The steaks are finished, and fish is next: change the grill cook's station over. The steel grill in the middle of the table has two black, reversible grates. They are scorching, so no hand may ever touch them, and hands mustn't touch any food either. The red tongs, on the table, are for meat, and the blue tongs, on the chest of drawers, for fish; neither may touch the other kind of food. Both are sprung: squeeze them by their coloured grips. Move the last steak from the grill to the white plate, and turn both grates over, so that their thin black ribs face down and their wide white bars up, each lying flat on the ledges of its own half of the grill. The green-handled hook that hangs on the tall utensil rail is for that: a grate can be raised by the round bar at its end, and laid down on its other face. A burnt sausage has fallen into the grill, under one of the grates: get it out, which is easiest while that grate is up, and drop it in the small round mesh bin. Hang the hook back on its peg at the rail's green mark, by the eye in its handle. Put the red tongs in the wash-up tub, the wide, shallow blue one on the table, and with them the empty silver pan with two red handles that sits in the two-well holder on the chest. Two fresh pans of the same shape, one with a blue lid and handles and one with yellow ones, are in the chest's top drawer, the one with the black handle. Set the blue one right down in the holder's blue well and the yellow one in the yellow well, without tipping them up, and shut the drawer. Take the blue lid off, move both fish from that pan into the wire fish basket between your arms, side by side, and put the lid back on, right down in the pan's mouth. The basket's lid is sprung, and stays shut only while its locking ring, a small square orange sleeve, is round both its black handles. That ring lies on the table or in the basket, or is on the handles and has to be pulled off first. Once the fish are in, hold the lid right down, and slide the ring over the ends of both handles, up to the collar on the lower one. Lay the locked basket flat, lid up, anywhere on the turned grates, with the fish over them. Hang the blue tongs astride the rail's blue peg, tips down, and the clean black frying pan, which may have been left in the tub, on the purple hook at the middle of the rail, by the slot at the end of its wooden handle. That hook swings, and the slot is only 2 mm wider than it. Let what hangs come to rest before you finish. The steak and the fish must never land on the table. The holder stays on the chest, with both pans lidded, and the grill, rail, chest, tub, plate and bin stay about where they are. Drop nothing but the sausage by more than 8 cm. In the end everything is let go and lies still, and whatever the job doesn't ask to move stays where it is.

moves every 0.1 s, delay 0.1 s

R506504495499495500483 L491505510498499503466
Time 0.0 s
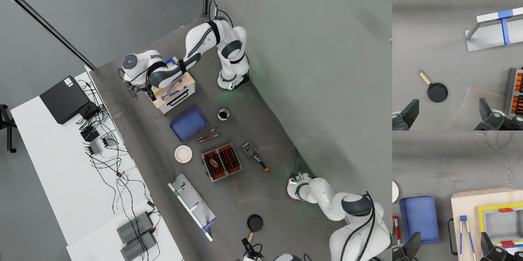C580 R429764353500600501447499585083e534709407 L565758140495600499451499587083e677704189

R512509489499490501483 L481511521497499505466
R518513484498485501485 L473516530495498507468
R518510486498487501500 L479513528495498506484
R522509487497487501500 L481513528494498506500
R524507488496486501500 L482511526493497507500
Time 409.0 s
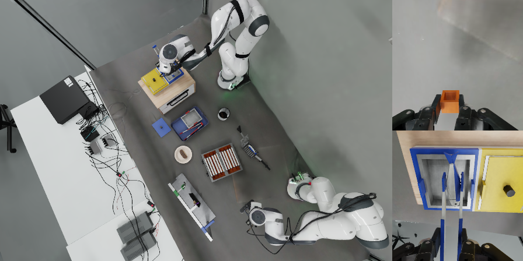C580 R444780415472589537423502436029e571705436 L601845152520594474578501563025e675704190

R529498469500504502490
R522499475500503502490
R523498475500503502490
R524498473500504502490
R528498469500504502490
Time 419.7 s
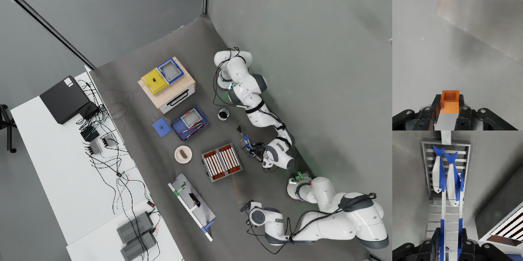C580 R598842279458584534432496426029e570745352 L601845152520594474578501563025e675704190

R501501499
R501501499
hold
hold
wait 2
R501498499
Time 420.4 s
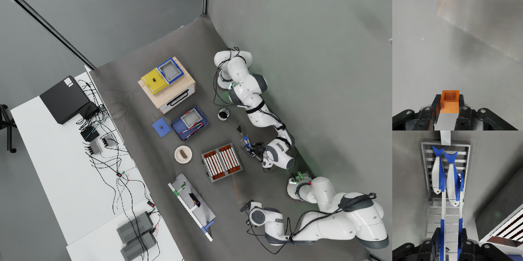C580 R598843279457584533433495426029e571745352 L601845152520594474578501563025e675704190

R500498499
R500498499
R500498499
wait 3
R499503500500501500490
R498507502500503500490
R497510503500504500490
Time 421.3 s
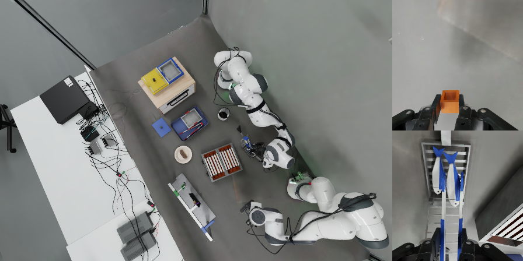C580 R598842279457584534432495427029e571745352 L601845152520594474578501563025e675704190

R497513504500505500490
R498512504500504500490
R499511504
R500512503
R501514503
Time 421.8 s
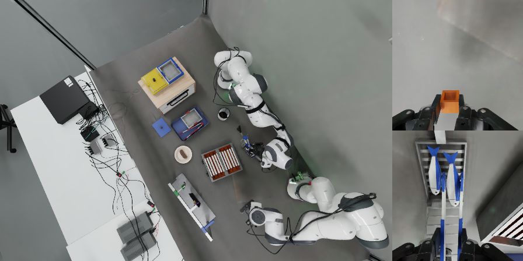C580 R597844279458584535429494429029e571745352 L601845152520594474578501563025e675704190

R501516502
R501518502
R501519502
R501519502
R501516502
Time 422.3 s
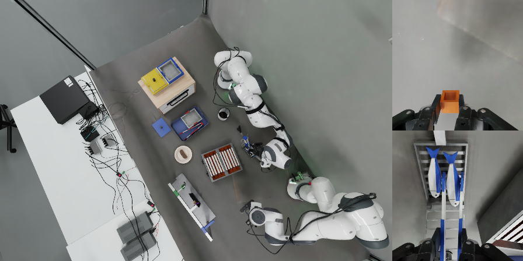C580 R597847279458584535429494430029e571746351 L601845152520594474578501563025e675704190

R500513501
R500510501
R500508501
R500508501
R500508501
R500508501
R500508501
R500508501
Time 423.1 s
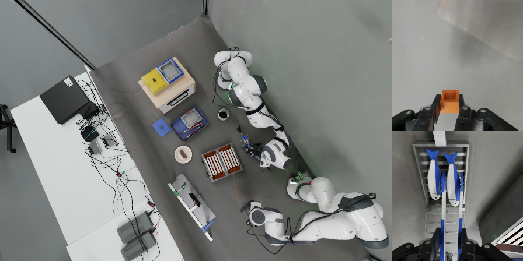C580 R597849280459584535429494430029e571747351 L601845152520594474578501563025e675704190

R500506500
R500504499
R499501499
R499499498
R499498498
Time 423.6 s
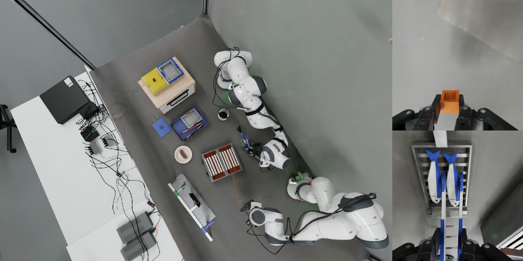C580 R598851280459584536429495430029e571748351 L601845152520594474578501563025e675704190

R500498498
R500498498
R500498498
R500498498
R500498498
R499498498
R499498498
R498498498
R498499498
R498499498
R498499498
R498499498
R498499498
R498499498500499501514
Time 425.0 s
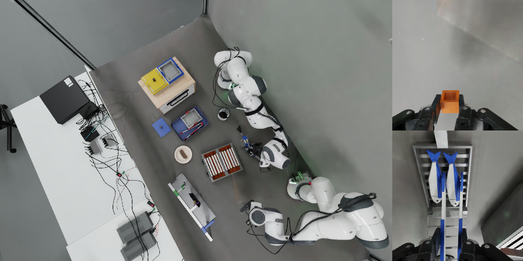C580 R598850280460584536428495430029e570748351 L601845152520594474578501563025e675704190

R499499499500499501508
R499499500500499501508
hold
hold
hold
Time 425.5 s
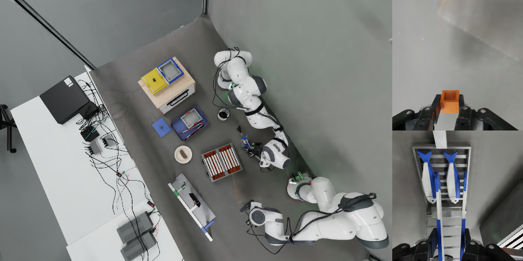C580 R598850280459584535429495430037e570748351 L601845152520594474578501563025e675704190

hold
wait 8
R501496499
R501491499
R501486498
R501482497
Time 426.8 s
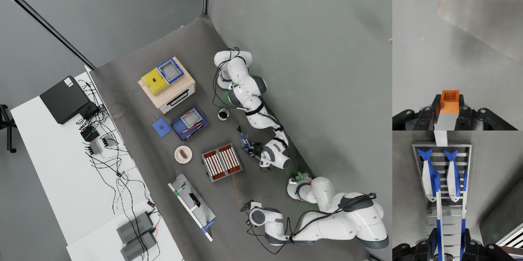C580 R598849280458584536429495430037e571747351 L601845152520594474578501563025e675704190

R502476494
R502471493500498500500
R504463489500496500500
R505457486501494500500
R496456480500493500500
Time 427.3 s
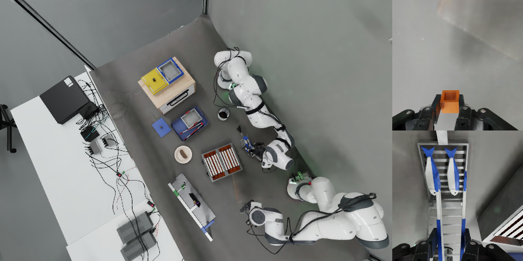C580 R598841278457583536430495429037e571747351 L601845152520594474578501563025e675704190

R487458475500494500500
R474467472500495500500
R465475471
R460483471
R471491478
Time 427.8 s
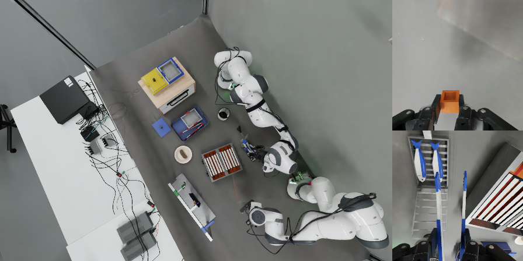C580 R589828270454583533434493425037e572747351 L601845152520594474578501563025e675704190

R470494481501498497500
R468494483500497496500
R467493484500496496500
R463494494498492493500
R462494504497488490500
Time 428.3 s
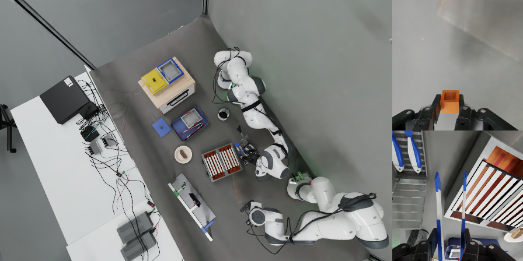C580 R577827264456584532435495424037e566745352 L601845152520594474578501563025e675704190

R469493511497488491500
R468491527496486490500
R469493537496485489500
R474495539497486489500
R472497546497486488500
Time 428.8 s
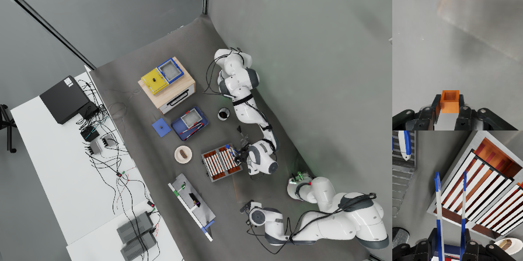C580 R565826266463590521448498415037e555733360 L601845152520594474578501563025e675704190

R471498548497485486500e486442566
R474499543497487487500
R471498545496487487500
R470497545495486486500
R475496539496488487500
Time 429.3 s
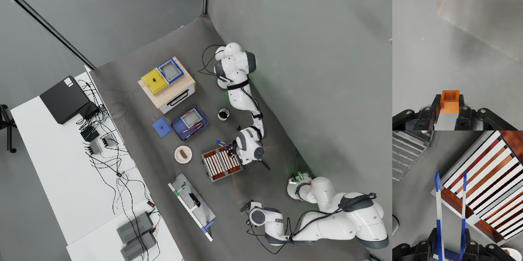C580 R554827278474596512466502406037e548718377 L601845152520594474578501563025e675704190

R474497540496487487500
R475499538495485486500
R480504535496482484500
R481507534496481484500
R487510528497480485500
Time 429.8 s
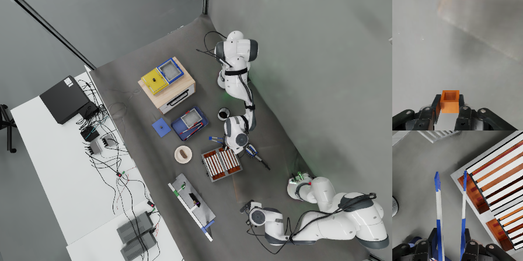C580 R545830290490599506489505401037e548710391 L601845152520594474578501563025e675704190

R494513522498480486500
R500515517498479486500
R503517513499479486500
R504518511499479485500
R504521508499479485500
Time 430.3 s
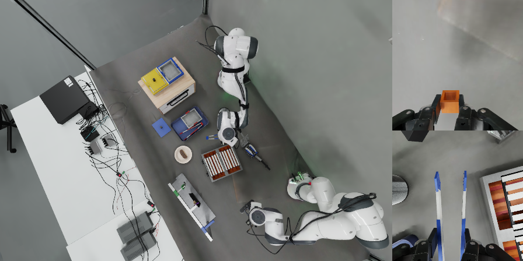C580 R543838298503600509520508402037e547709394 L601845152520594474578501563025e675704190

R505523505499479484500
R506525504499479483500
R506527502499481483500
R506528501500483484500
R506529498499488486500
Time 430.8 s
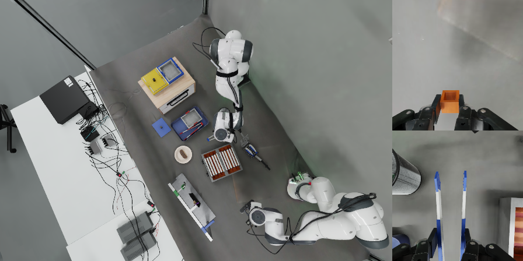C580 R544848304515598515549506413037e540712390 L601845152520594474578501563025e675704190

R505530494499491489500
R502530490498495492500
R498529489497498495500
R495527488497500497500
R493523489
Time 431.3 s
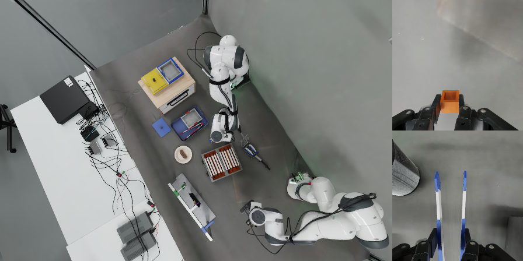C580 R547858305522596518557502418037e533717385 L601845152520594474578501563025e675704190

R493519489
R493515489
R493513489
R493509489
R493509490
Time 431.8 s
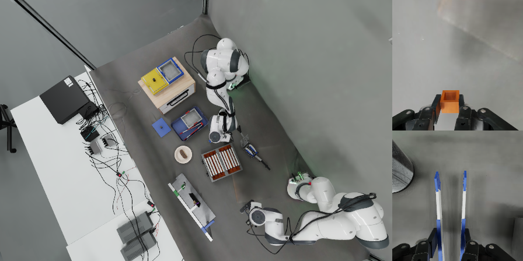C580 R547864305524596517558501418037e529721382 L601845152520594474578501563025e675704190

R493509490
R493511490
R493510490
R493508490
R493506490499503501500
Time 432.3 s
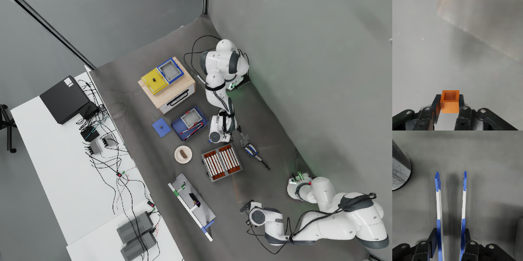C580 R547866305524596517558500419037e529722381 L601845152520594474578501563025e675704190

R493504490499503501500
R493503490499503501500
R493503490499503501500
R493503491499503501500
R493503491499503501500
R493503492499503501500
R493503492499503501500
R493503492499503501500
R493503492499503501500
R493502492499503501500
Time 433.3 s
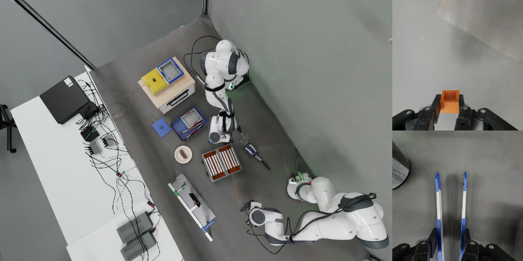C580 R547867305524596517558500418037e528722380 L601845152520594474578501563025e675704190

R494502492
R496502494
R498501495
R499501496
R499501497
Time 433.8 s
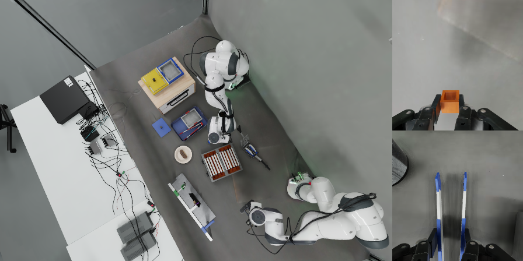C580 R546867303524596517557500418037e528723380 L601845152520594474578501563025e675704190

R498501497
R498501497
R498501497
R498501497
R498501497
R499501497
R499500498
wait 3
R500500500500500500523 L500498514
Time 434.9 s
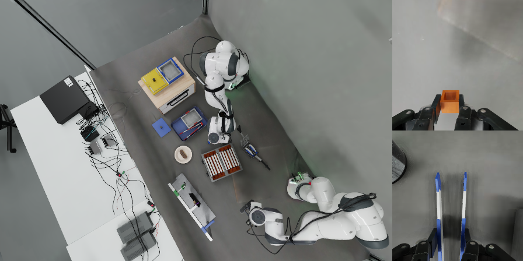C580 R545867303523596516556500417037e528723379 L601845152520594474578501563025e675704191

R500500500500500500523 L501495529501499500490
R500500500500500500521 L501492543
R500500500500500500507 L502489552
L503486556
L505483555501498502490
